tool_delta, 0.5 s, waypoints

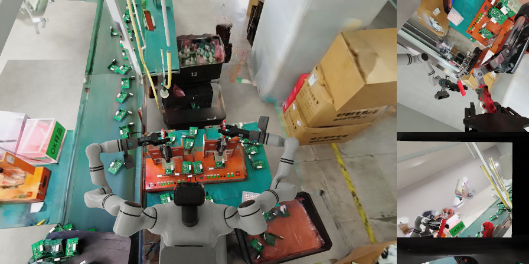R 129 1013 551, -93 16 32, 36 52 78, 46. L -148 1010 502, 95 16 28, -33 52 79, 45. Camera 1466, 1 88 47, 100 -1 0

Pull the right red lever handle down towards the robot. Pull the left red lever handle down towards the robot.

R469459479505496458494 L531457490501503542494
